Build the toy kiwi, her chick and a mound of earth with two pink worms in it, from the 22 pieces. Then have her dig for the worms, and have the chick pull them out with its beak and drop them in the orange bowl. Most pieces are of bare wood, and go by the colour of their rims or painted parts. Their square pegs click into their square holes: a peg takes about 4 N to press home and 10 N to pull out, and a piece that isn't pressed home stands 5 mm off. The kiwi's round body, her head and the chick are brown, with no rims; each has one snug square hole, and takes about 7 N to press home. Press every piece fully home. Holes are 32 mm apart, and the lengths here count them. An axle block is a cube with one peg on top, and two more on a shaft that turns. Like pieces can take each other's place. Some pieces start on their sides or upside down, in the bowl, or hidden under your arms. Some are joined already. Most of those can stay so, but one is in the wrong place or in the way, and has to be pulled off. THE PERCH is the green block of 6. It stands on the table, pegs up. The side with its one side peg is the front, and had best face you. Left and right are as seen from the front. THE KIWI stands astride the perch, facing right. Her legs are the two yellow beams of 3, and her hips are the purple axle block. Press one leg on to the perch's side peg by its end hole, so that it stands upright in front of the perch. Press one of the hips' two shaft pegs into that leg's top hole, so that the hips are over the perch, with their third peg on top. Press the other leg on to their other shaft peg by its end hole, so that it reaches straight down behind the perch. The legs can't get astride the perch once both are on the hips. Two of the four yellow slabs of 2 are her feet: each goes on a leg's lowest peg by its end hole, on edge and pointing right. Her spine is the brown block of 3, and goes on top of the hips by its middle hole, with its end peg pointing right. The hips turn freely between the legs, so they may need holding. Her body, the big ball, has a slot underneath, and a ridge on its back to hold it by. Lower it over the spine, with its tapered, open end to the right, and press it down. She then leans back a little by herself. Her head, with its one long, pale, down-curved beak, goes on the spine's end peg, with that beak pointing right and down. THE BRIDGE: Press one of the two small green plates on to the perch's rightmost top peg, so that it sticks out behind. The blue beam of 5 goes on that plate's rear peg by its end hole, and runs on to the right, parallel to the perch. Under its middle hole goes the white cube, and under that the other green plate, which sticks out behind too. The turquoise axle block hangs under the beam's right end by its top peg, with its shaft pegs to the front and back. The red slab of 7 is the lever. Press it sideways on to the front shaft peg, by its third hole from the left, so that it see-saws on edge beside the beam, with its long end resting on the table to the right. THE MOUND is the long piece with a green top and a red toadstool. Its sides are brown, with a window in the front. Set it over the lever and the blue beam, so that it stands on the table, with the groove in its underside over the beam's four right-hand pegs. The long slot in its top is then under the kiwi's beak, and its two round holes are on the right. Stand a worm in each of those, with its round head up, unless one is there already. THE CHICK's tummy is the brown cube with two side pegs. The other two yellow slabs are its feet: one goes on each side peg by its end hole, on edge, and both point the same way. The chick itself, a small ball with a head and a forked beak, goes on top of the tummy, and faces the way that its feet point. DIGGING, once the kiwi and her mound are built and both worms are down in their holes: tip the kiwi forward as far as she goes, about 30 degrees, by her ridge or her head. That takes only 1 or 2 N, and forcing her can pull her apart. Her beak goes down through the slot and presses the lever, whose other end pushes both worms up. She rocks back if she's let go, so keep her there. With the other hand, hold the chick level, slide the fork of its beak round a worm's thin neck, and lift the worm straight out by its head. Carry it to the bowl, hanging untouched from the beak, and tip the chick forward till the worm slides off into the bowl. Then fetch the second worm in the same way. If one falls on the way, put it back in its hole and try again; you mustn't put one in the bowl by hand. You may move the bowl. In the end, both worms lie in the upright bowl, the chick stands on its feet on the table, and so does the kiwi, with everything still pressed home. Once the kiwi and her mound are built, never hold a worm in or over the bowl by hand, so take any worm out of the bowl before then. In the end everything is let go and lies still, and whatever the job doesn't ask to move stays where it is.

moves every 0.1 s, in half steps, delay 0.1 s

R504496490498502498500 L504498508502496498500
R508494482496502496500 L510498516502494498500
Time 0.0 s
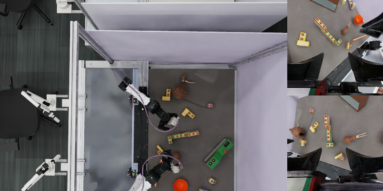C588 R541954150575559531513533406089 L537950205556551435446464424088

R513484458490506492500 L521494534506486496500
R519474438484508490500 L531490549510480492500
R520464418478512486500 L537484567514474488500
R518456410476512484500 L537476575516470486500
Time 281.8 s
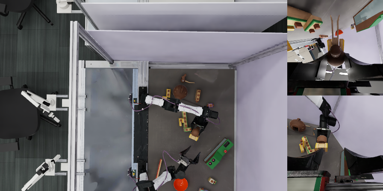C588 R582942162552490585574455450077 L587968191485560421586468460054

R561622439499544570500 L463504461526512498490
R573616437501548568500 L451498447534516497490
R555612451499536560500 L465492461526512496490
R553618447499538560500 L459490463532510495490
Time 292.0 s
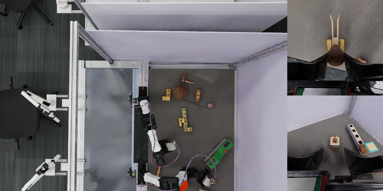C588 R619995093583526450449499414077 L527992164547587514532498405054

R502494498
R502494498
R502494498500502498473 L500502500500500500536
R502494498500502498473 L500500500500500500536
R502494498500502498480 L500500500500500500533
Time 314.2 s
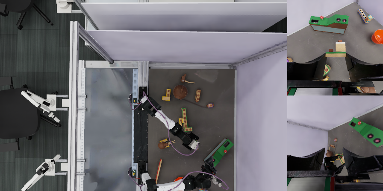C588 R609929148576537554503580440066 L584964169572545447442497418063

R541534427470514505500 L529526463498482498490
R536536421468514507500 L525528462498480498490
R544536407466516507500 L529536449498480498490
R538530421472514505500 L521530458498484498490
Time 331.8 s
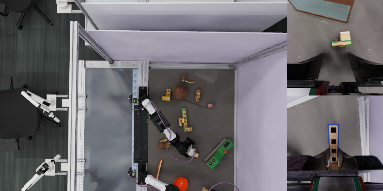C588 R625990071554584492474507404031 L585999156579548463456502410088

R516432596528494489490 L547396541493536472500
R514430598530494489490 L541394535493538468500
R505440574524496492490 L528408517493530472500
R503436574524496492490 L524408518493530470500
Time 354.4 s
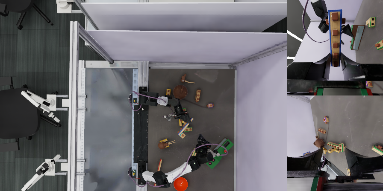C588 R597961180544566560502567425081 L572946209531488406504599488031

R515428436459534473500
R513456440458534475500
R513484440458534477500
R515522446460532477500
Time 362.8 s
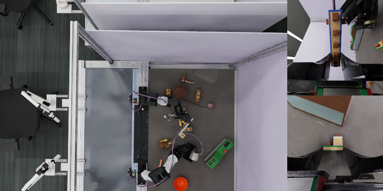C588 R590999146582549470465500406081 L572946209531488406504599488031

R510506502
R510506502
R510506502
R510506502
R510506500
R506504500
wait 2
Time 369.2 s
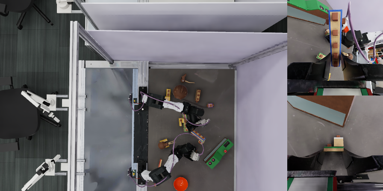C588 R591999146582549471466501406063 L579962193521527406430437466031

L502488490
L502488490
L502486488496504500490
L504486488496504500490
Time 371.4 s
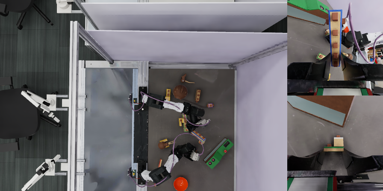C588 R591999146582549470465501406063 L580962192520528406430437466031

L490488490496500524490
L486490488497500534490
R500498500 L482490488497498546490
L482490486497496552490
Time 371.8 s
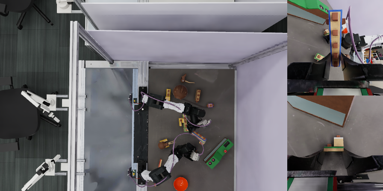C588 R591999146582549470465501406063 L580960191519528406436431466031

R500490500 L480490488499494556490
R500480500 L478488488499494560490
R498464500500498502490 L478488488499494560490
R498448500502494504490 L478488488501492560490
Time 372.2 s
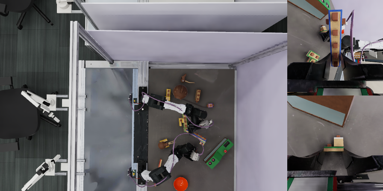C588 R591999146582549470465501406063 L579958189515532407456418465031

R496428500504484506490 L478488490501492562490
R498412502508476504490 L478488488501492562490
R500402508514464504490 L480486490501490560490
R494406512516454504490 L478488490503490562490
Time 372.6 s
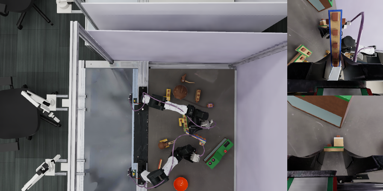C588 R589994144581552473469498405063 L577956188511536407480409463031

R482422512514446506490 L478486490503490562490
R472432515512440506490 L480484490503490560490
R468434521510438502490 L480484490505488560490
R466430525510436498490 L480484490505488562490
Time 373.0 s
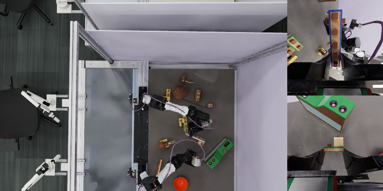C588 R587983142583555491487503401063 L575953186506539408505408461031

R467424529510434492490 L482484490507488562490
R467424531510434490490 L482486492507486562490
R471422533508434486490 L482488492507486562490
R473422537508434484490 L482488494509486562490
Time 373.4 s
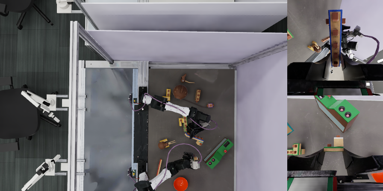C588 R583974141583554512511505401063 L574950184501542409531414460031

R475422540508432482490 L484486492509486560490
R477420542508432482490 L484486492511486560490
R477416542508432478490 L482488494511484560490
R475410544508432476490 L482488494513484562490
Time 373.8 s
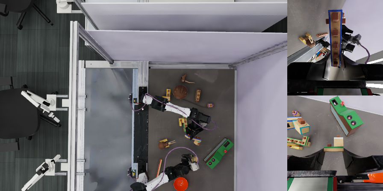C588 R580967142580550533535506406063 L572947183496545411553425460031

R475396544507434470490 L484490494513484562490
R475384544509434464490 L484490494513484562490
R473372543509434460490 L484492496515484562490
R471366543509436456490 L482492496515484562490
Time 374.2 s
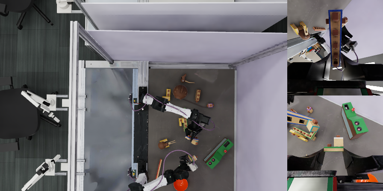C588 R576960144572545554559503419063 L571944181491547412574445462031

R465378553509438456490 L482490496515484562490
R457392563509442458490 L482492496517484560490
R452420581509448462490 L482496498515486554490
R450438591507456466490 L484500500515488548490
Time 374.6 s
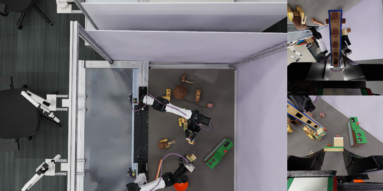C588 R573952148565537566572497431063 L570941180486549414586463465031

R458450585507464470490 L486504502511490538490
R459464577509470474490 L488506502509492528490
R469470559510480476490 L490506502506496520490
R473468553510484478490 L490506502506498516490
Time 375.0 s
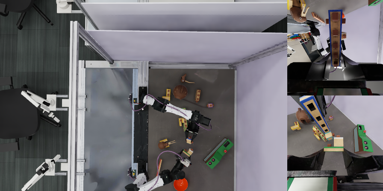C588 R567952158558533575581492441063 L569941180484550415592476468031

R475462550510486478490 L490506502506498514490
R483456542512488478490 L490504502504498514490
R485456536512490480490 L492506502504498512490
R485458532512490482490 L492504502504500510490
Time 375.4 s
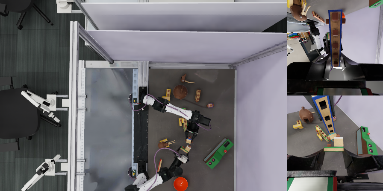C588 R564954163556532577582489444063 L569941180483551415592478468031

R483458532512490482490 L492504502504500510490
R483458532514488484490 L492504502504500510490
R483458530514488484490 L492506502504500508490
R487456528514490484490 L492508502504500508490
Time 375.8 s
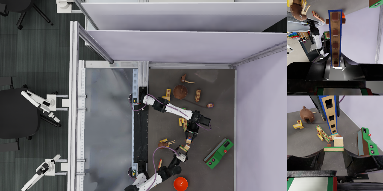C588 R562954165556531577583488445063 L569940180483551416593479469031

R489456526512490486490 L492506502502500508490
R488456524512490486490 L492506502502500508490
R490454520514490488490 L492506502502500508490
R490454520514490488490 L492506502502500508490
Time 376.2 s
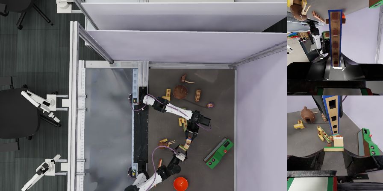C588 R561955166555530578583487446063 L569940180483551416593479469031

R490454520514490488490 L492506502502500508490
R490456518512490488490 L492506502502500508490
R490456518512490488490 L492506502502500508490
R490456518512490488490 L492506502502500508490
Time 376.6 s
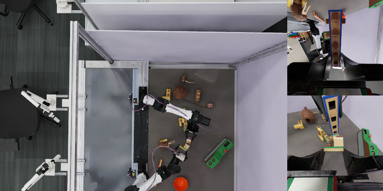C588 R562954166556530578583487446063 L569940180483551416593480469031

R490456518512490488490 L494506500502500506490
R490456518512490488490 L496506500
R490456518512490488490 L496504500
R490460518512492488490 L498504500
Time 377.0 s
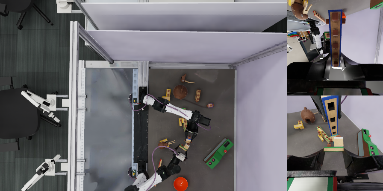C588 R562954166556529578583486446063 L569941180482551416593481468031

R490468516510492492490 L498504500
R494482512506494496490 L498504500
R496496506 L498504500
R496500504 L498504500
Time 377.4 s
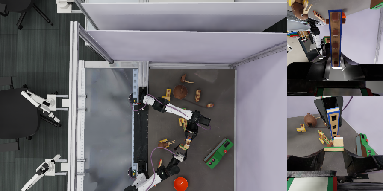C588 R561949168555523580583484447063 L568941180482551416593482468031

R496500504 L498504500
R496500504 L498504500
R498500504 L498504500
R498500504 L498504500
R498500504 L498504500
L498504500
hold
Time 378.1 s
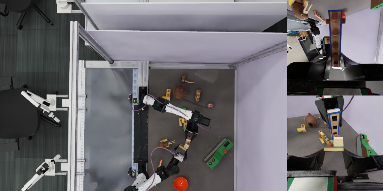C588 R561949168555523581584484448063 L568941180481551416593482468031

hold
hold
hold
hold
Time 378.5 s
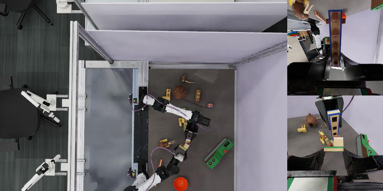C588 R561949168554523581584485448063 L568941180481551416593483468031

hold
hold
R502502506500498502490
R504504512498498504490
R506504518496496504490
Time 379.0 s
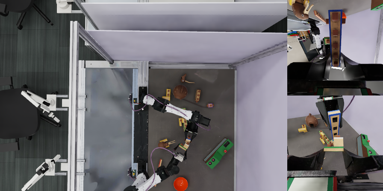C588 R560949168554522581584485448063 L568941180481551416593483468031

R508502520496496504490
R510494516
R510486512
R508486510
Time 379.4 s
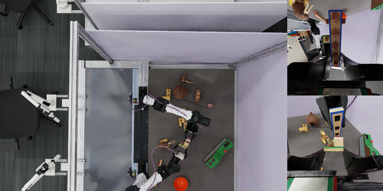C588 R560951171552525582586487450063 L568941180481551416593483468031

R508488510
R508488508
R510488506
R510486504
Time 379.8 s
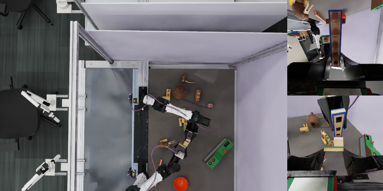C588 R560951172551525583586487451063 L568941180481551416593483468031

R510486502
R510488500
R510488500
R510488500
R510488500
R510488502
R510490500
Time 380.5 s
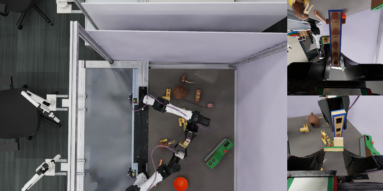C588 R561950172551524583586486451062 L568941180481551416593483468031

R506498500
R504500498
R504500498
R504500500
R504500500
R504500498
R504500498
R504500500
R504500500
R504500500
R504500500
R504500500
R504500500
R504500500
hold
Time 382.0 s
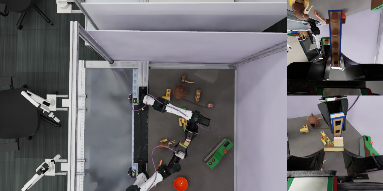C588 R561949172551524583586486451063 L568941180481551416593483468031

hold
hold
hold
hold
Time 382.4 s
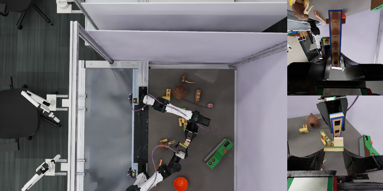C588 R561950172551525582586486450063 L568941180481552416593483468031

R500504500502502496490
R500508500502502492490
R500510500502502492490
R498512500502502494490
R496514502502500494490
R496516502502500494490
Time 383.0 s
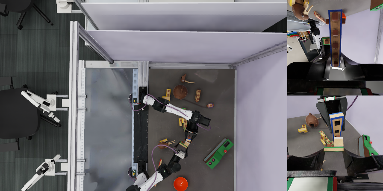C588 R562950172553525581585486449063 L568941180482552416593482468031

R494518502
R494518502
R494520502
R492522502
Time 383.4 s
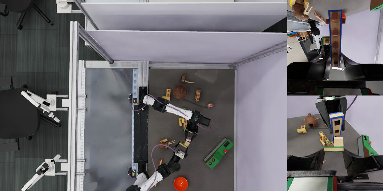C588 R562950173554524581584484448063 L568942180482552416593482469031

R492522502
R492522502
R492520502
R492520502
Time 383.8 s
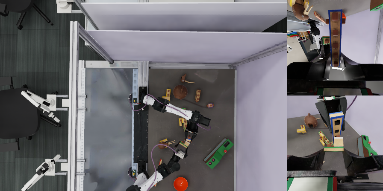C588 R562950173554523581584484448063 L568942180482552416593482469031

R492520502
R492520502
R492520502
R492518502
R494514500
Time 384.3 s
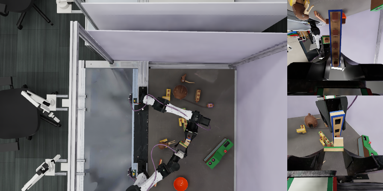C588 R561952173554522581584484448063 L568941180481552417593483468031

R496508498
R498506498
R498506498
R498506498
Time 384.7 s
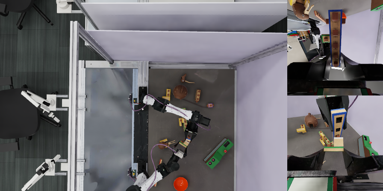C588 R561952173554522581584483448063 L568941180481552416593484468031

R498506498
R498506498
R498506498
R498506498
R498506498
R498506498
R498506498
R496506500
R496504500
R496504500
R498504498
R498504500
R498504500
R498504500
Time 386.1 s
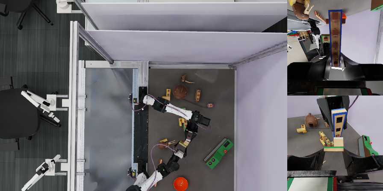C588 R561952173554522582584483449063 L568941180481552416593483468031

R500506498
R500506498
R500506498
R492512502498498506490 L500494498496502500490
R482520508496496508490 L498486494494502498490
R480522508494494510490 L498484494492502498490
R478524508490490512490 L498480492490504496490
R478524508486488514490 L498478492490504496490
R476524508482484516490 L498476492490504496490
R478522506480482518490 L498478492490504496490
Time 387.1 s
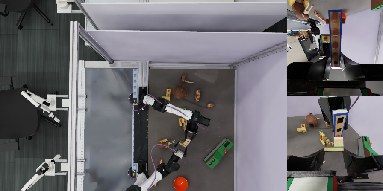C588 R561952173553522582585482450063 L568941180481551416593483468031

R478520506478480518490 L498478492490504496490
R480516506478478518490 L498478492490504496490
R482514506478478516490 L496478490490504496490
R484508508478478514490 L496480490490504498490
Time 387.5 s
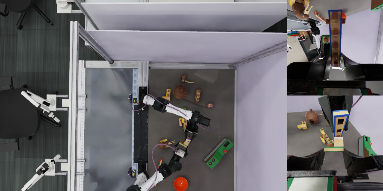C588 R562951173548530582588481456063 L568941180481551416593483468031

R486504508480478512490 L494482490492504498490
R488498508482480510490 L492484490492504500490
R490494510484480506490 L490484490492504502490
R492488510486482504490 L488486490492504502490
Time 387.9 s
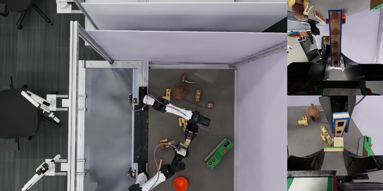C588 R562950173543537582590480461063 L569941180482552416593482468031

R494484512488482502490 L488488490494504504490
R496480512490484500490 L486488490494504504490
R498474512494486498490 L486488490494504506490
R498470520500486498490 L482486486492506506490
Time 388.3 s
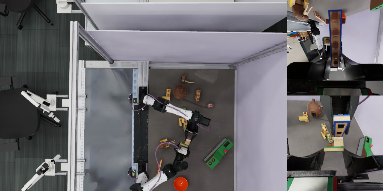C588 R563950173539543581592480467063 L569942180482552416593482468031

R498464526506486500490 L478482482490508506490
R497458534510484500490 L474480479488510508490
R497452538514484498490 L470476475486512508490
R495454534512486492490 L472476475488512508490
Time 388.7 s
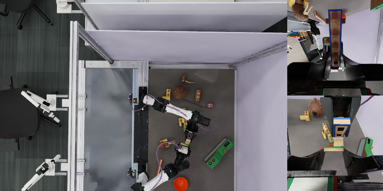C588 R563950174536545582593481470063 L568942180481551416593482468031

R495454536510486484490 L472476477488510508490
R495454534510488478490 L472476477486510508490
R495456536507488474490 L472478477486510508490
R495456534507488474490 L472478477486512506490
R495456534508488476490 L472478477488512506490
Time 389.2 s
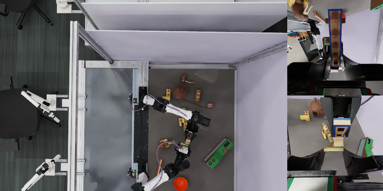C588 R564950174536545582593480470063 L568942180482551416593482468031

R495454534512486484490 L472476477488510508490
R495454534514486490490 L472476477488510508490
R494462526510490492490 L478480482490508508490
R496468520506492494490 L482484486492506506490
R496474516504494494490 L486486490494504506490
R496476514504494494490 L488488492494504506490
R496480510502496496490 L490490494496504506490
R496486506500498498490 L492492498498502504490
R496490502498500500490 L496494500500500504490
R496494498 L498496504
R496494498496502502490 L500498504
R496494498 L498496504
R496494498 L498496504
R496494498 L498496502
R496494498 L498496502
R496494498 L498496504
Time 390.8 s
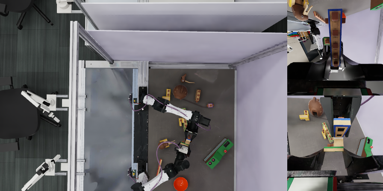C588 R563950174536546581593480470063 L568942180481551416593482468031

R496496498 L500498504
hold
hold
hold
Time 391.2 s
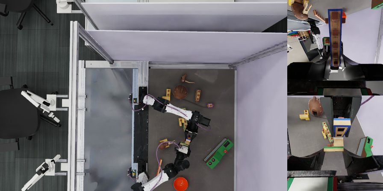C588 R563949174536547580593480469063 L568941180481550416593482468031

hold
hold
hold
hold
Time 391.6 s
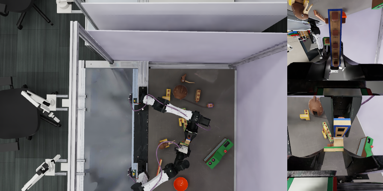C588 R563949174536547580593481470063 L568941180481551416593482468031

hold
hold
hold
hold
